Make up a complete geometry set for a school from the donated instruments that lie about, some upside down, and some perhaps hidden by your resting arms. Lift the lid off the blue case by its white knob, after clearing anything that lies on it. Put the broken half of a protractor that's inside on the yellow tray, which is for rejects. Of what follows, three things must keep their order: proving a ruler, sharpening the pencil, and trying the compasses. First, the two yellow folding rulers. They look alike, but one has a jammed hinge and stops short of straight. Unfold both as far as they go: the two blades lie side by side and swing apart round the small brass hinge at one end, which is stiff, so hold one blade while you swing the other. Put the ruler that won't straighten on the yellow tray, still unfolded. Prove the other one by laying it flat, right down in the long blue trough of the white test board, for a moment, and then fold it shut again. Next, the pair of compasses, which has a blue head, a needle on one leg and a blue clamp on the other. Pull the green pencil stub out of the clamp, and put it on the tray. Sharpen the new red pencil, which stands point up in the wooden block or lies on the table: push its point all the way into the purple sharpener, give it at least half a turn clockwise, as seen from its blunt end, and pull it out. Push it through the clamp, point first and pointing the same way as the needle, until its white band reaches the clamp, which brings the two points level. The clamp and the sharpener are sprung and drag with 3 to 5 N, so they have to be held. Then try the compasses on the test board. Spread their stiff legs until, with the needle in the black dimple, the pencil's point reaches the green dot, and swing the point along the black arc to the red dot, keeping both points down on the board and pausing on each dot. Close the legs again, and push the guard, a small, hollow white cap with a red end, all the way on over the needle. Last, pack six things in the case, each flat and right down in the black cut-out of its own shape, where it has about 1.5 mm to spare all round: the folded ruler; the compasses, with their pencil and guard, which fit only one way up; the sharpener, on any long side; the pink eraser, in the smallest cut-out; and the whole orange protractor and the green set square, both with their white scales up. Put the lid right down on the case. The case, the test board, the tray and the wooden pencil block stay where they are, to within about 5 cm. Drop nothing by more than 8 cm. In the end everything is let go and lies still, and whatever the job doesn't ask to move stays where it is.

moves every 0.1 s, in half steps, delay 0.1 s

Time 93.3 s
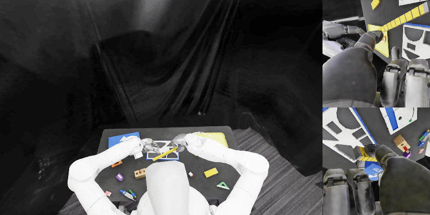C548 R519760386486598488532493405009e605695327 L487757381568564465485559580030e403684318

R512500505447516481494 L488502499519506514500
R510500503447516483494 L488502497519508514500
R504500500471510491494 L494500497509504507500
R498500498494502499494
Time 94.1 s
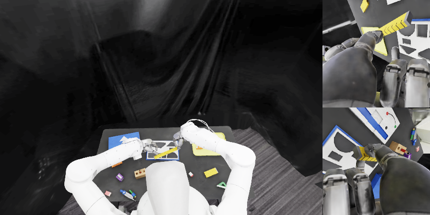C548 R522760387494588453516454413009e594692335 L485758380560575471484546587030e402681316

hold
hold
hold
hold
hold
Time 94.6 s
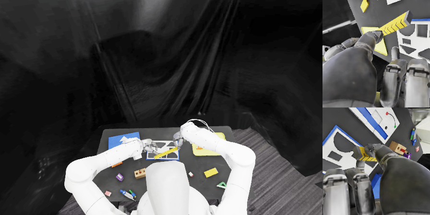C548 R522760386494588453516454413009e594692335 L485758380560575471484546587030e402681316

hold
L511512491498496502496
L524522482494492501500
L524526484
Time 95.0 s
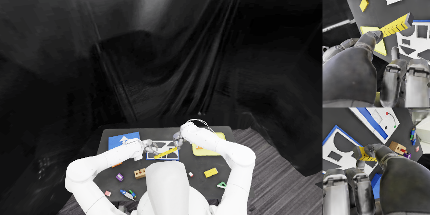C548 R522760386494588453516454413009e594692335 L486758380560575472482547587030e402681316

L519524490
L515518491
L511514493
L506510497
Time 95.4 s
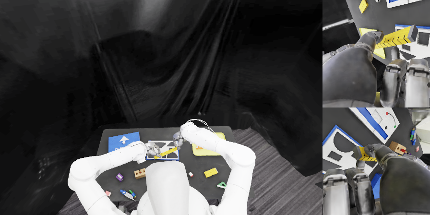C548 R522760386494588453516454413009e594692335 L490763377561574472480549585029e405683319

L504506498e509492507
Le508490505
hold
hold
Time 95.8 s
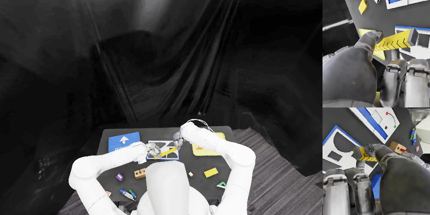C548 R522760386494588453516454413009e594692335 L491765377560574471480549585029e406683320

hold
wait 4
L500500500502500500472
L500500500502500500472
L500500500500500500494
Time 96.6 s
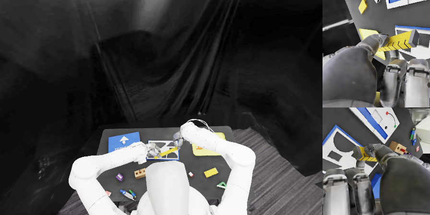C548 R522760386493588453516454413009e594692335 L491765377560575472481548586008e405683320

L500500500500500500494
L500500500500500500494
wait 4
R504502496495508510494 L502500498499496490494
R509506493490516521494 L504500496500492478494
R511508491490520525494 L504500496500490474494
R511506491490520525494 L506500497500488474494
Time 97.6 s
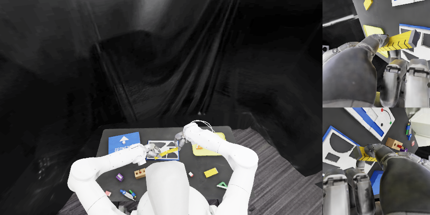C548 R523761385481584450514452414009e598694333 L492765376569568474482550585008e403686318

R509506491490520525494 L508500497498488474494
R507508489490520525494e528508478 L506500497498490476494
R505506486490520525494e526508478 L509498495498490476494
R505506486490520523494 L509498495498488474494
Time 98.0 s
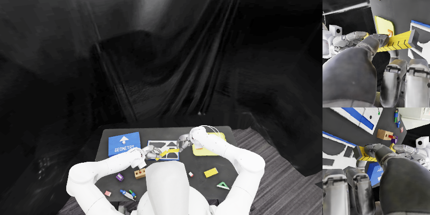C548 R525762383458574448511447416009e605697328 L493764376583553481485554583008e400692315

R501506486490520523494 L509498495498488476494
R501506486490520523494 L510498495498488476494
R499504486490522523494 L512496497498488476494
R497504486490522523494 L512496497498488476494
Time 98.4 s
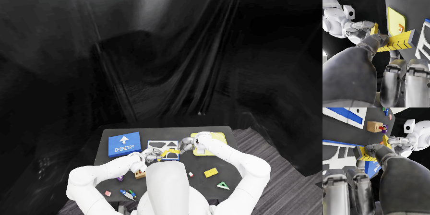C548 R525763380440563450508443418009e610700323 L495764375591538487487557581008e398697313

R497504486492522525494 L512496495498486476494
R495504484492522525494 L513496493498486476494
R493502483490522523494 L514494495498488476494
R493500485492522521494 L514494495498488476494
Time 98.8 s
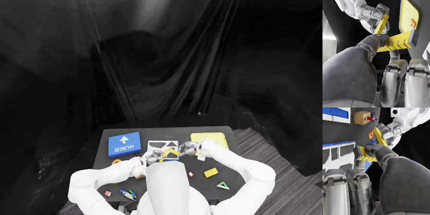C548 R524764377422547458505439421009e615703317 L497763374598521497490560579008e398703312

R491500485492522521494 L514494495496486476494
R489500485492522523494 L516492495496486476494
R489500485492522523494 L516492495496486476494
R489498485492522521494 L516492495496486478494
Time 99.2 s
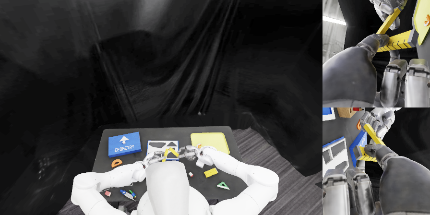C548 R522764374408528472503434425009e618706311 L500762374600500509493564577008e399711310

R487498487492522519494 L516492495498488480494
R487498489494520520494 L514492495498488480494e506544482
R491498491497514514494 L510494497497492486494e502542480
R493498491495512510494 L508496497497492488494
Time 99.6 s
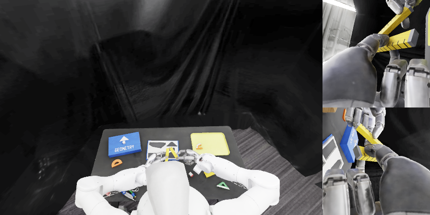C548 R520763371402513486501431428009e619709308 L503760373597486518496566575008e401718309

R491496493495514512494 L510494497497492488494
R491498493497512512494 L510494497497492488494
R492498495497510510494 L508496499497494490494e506534480
R492498495497510508494 L506496499499494492494e504536476
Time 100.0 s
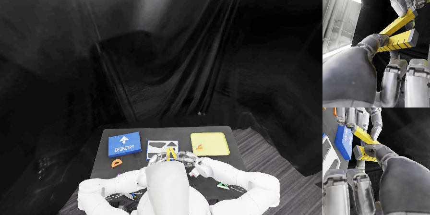C548 R518763370400504495500429430009e620711306 L505759373594478524497568573008e402723307

R492498495497510508494 L506496499499494492494
R494496497497508508494 L506496499499494492494
R494498495497508506494 L506496499499494492494
R494498495499508506494 L506496499497494492494e506532476
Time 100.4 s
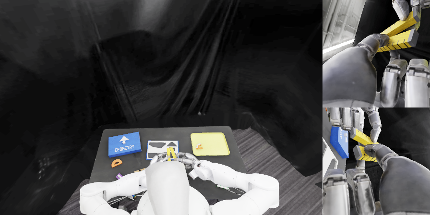C548 R517762369400499502500427431009e620712306 L506758373592472529498569572008e403729304

R494498497499506506494 L504496500499496494494e507534472
R494498497497506506494 L504498498499496494494
R494498497497508506494 L506496499499496494494
R492498497497508506494 L506496499499494494494
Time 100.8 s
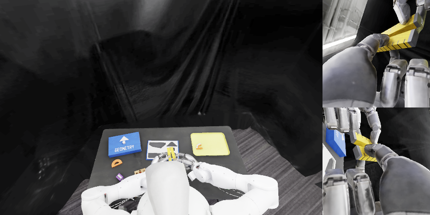C548 R516762369400495507499427432009e619713305 L507757373589469532499570572008e404734300

R492496497497508506494 L506496501499494494494e510530475
R494496497499506508494 L506496501499496494494e513534471
R494498495499506508494 L504498498497496492494
R492498495497506506494 L504498498497496494494
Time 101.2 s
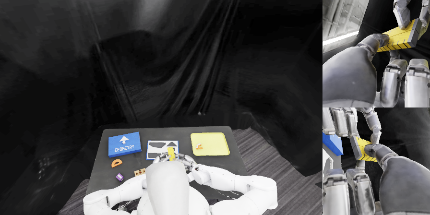C548 R514761368402489514499426433009e619715305 L508756373586465536499571571008e407739297

R494498497 L504498498
R496498498 L504498498e505510490
R496498496 L502500498e503510490
R496500496 L502500496
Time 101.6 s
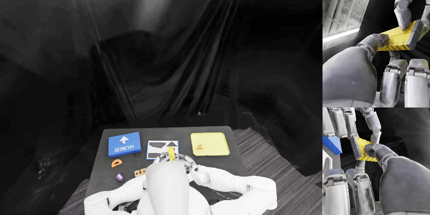C548 R514761368402488516498425434008e618716305 L508756373585464538499571570008e408741295

R496500498 L504500496
R496498498 L504500498
R496498496 L502500498
R496498496 L502498496
R496498498 L504498496
R496498498 L504500498
R496500498
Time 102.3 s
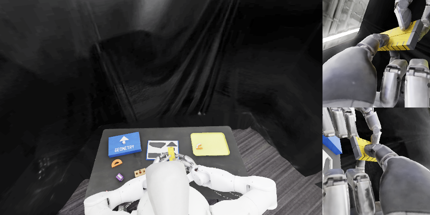C548 R514761368402488516498425434008e618716305 L508756373585464538499571570008e408741295

R496500498
R496498498 L502500498
R496498496 L502500496500502498518
R496498496 L504500496500502498518
R496498498 L504500498500500500511
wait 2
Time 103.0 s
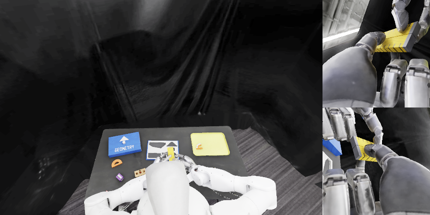C548 R513760368402487516499425434008e618716305 L509756373585463538499571570020e408741295

hold
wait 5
L485506493500500500535
L469512487500500500535
L463516485500500500516
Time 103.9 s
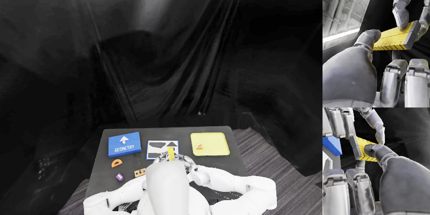C548 R513761368402487516499425434008e618716305 L507757372585463538500571570046e406741293

L463516483e482502460
R502500502522486484495 L461502488491510507500e465480465
R504498502543472468495 L456490494483520514500
R506498505549468464495 L456484500482522516500
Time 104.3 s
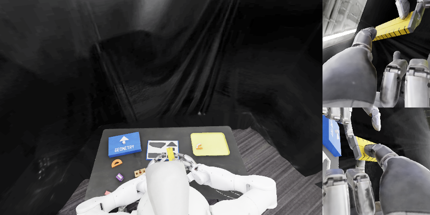C548 R514761368400495507499434425008e618715306 L499758369588468535501574567055e400737287

R506498505549466464495 L460486500482522516500
R506498503547466464495 L466486499482520516500
R506498505547468464495 L472488499482520518500
R506498505547468464495 L480492500482522518500
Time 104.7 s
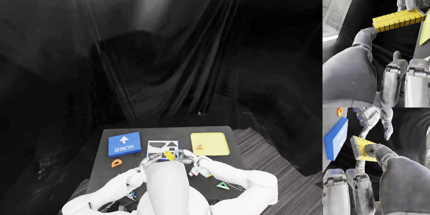C548 R515760369404524484506466406008e618709309 L491755369596484523501583556055e391724287

R504498504547468464495 L486494501482522516500
R504496504547468464495 L498498500482522516500
R504496502547466466495 L506500501482520516500
R506498505547466466495 L516504499482520516500
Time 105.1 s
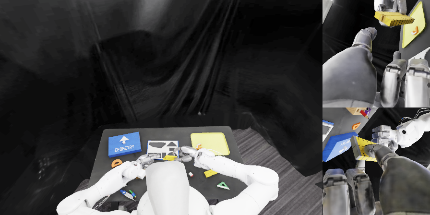C548 R516760370421557477526498403008e618704312 L489755369600499507498590544055e389718289

R504498502547468464495 L522508500482522516500
R504496502549468464495 L530510501483522514500
R504496504549466464495 L536510501481522514500e525482560
R504498502547466464495 L542512500480524516500e530468571
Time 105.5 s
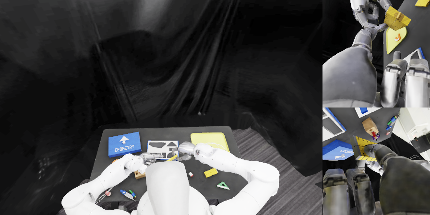C548 R517759371445583487552522417008e617699315 L495757368599511490492595531055e393717298

R504498500547468464495 L542512502484522517500
R502498500526482480495 L526506498491512509500
R500498500504496496495 L506498501e507480517
hold
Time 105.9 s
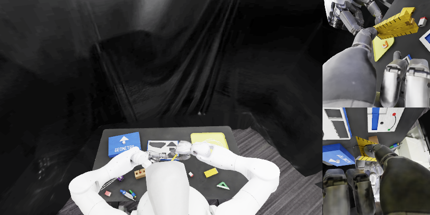C548 R517759371463593502570529435008e616695317 L501759368596518477487596523055e398710309

hold
hold
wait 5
L516504495498498496500
L533508491497494492500
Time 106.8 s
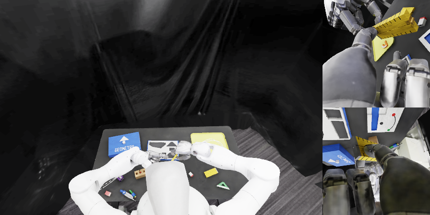C548 R517759371464593502570529435008e616695317 L502759368596518478488596523055e398709310

L535508491497496494500
L533506493e516480526
L524504496e514468527
L514500499
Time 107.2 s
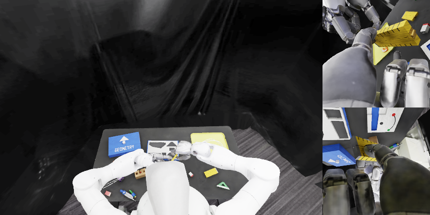C548 R517759371464593502570529435008e616695317 L509761366597514479491597521055e401710313

L508502499
L506500499
Le505480510
Le503480508
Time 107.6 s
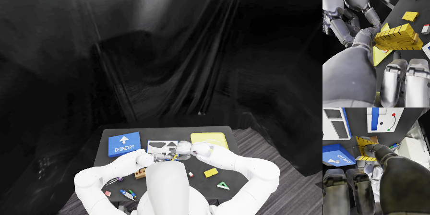C548 R517759371464593502570529435008e616695317 L510761366597514479490597521055e402708315

hold
hold
hold
hold
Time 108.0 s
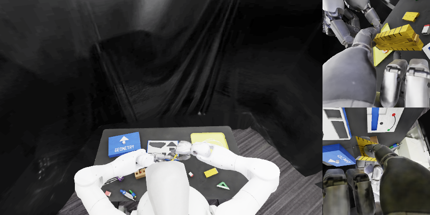C548 R517759371464593502570529435008e616695317 L511761366597514479491597521055e403706316

hold
L500500500500500500460
L500500500500500500460
L500500500500500500466
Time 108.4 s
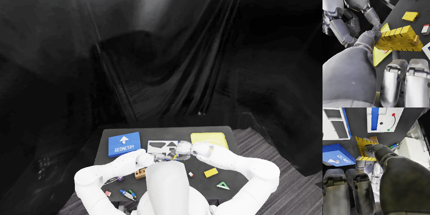C548 R517759371463593502570529435008e616695317 L510761366597514479490597521037e403706316

L500500500500500500466
L500500500500500500466
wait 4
R500500500500500500519
R500500500500500500519
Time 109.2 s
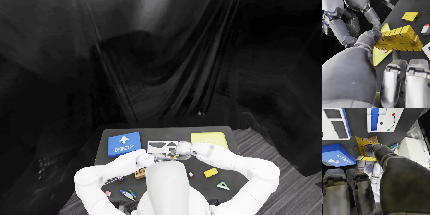C548 R517759371463593502570529435009e616695317 L510761366597514479490597521037e403706316

R500500500500500500511
hold
hold
hold
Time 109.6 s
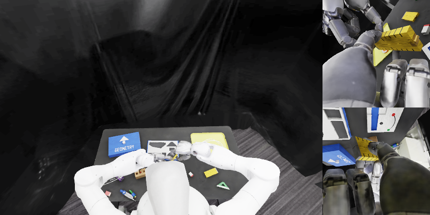C548 R517759371463593502570529435021e616694317 L510761366597514479490597521037e403706316

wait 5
R506484501
R512468501
R514460499
R516458499 Le505478510
R508478501 L478522520525512512490e509464517
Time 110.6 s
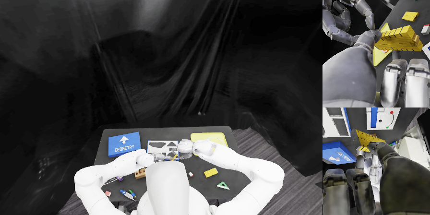C548 R520752371464593502570529435021e618693315 L510761366597514479490597521037e403705316

L456540542550526527490
L448548545554530529490
L448548543554530527490
R498502498 L448548541554530529490
